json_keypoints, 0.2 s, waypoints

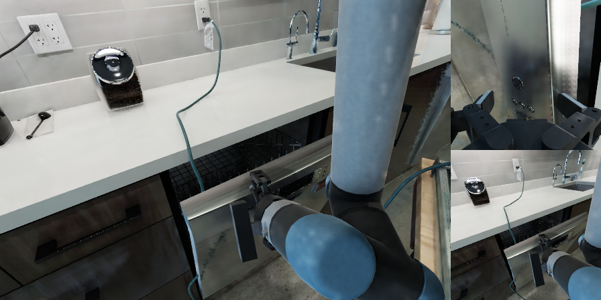R 412 133 -105, 61 -53 -58, 43 -39 81, 85. Camera 236 441 285, 53 -65 -55, -81 -59 -9
{"arm": {"points": [338.4, 197.0, -35.4, 389.5, 153.2, -147.7, 434.7, 112.4, -62.2]}}

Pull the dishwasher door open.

{"arm": {"points": [326.2, 204.4, -40.1, 375.4, 160.0, -153.0, 421.0, 118.7, -68.5]}}
